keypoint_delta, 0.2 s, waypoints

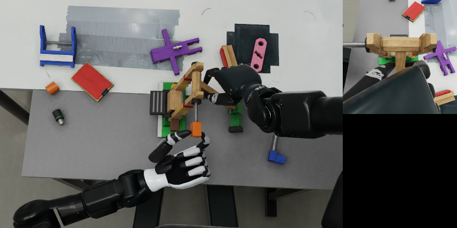R 76 948 319, -64 77 4, 4 -2 100, 15, tips -12 77 195, -5 112 194, -15 81 136, -37 91 130, -58 103 126. L 53 910 205, 20 -68 70, 97 25 -4, 19, tips 18 63 195, 27 136 187, 33 95 136, 54 101 128, 77 112 122. Camera 1140, 0 96 26, 100 0 0

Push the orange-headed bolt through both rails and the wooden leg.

R499499500500500514499500484t500500500i500500500 L500499504482496501519505500i500500500
